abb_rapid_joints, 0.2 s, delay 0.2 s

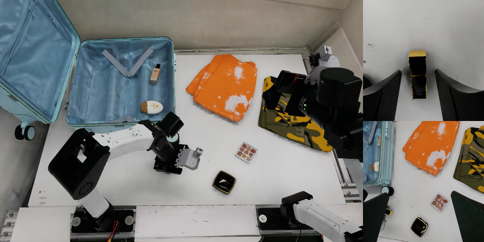R joints 18 54 80 -53 5 22, 250 -229 362, 88 19 -44, 6 -95 -30, 95. L joints -43 94 52 -37 22 64, 191 83 26, -13 -40 -91, -95 32 -1, 52. Camera -180 37 955, 51 1 -86, -1 -100 -1
T_ROB_R: MoveAbsJ [17.6,53.7,80.2,-52.8,4.6,21.9], vmax, fine, tool0;
T_ROB_R: g_MoveTo 95.0;
T_ROB_L: MoveAbsJ [-43.3,93.9,52.0,-36.9,22.5,64.1], vmax, fine, tool0;
T_ROB_L: g_MoveTo 52.2;

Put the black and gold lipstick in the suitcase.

T_ROB_L: MoveAbsJ [-43.0,94.8,52.1,-36.9,23.0,63.7], vmax, fine, tool0;
T_ROB_L: g_MoveTo 10.7;
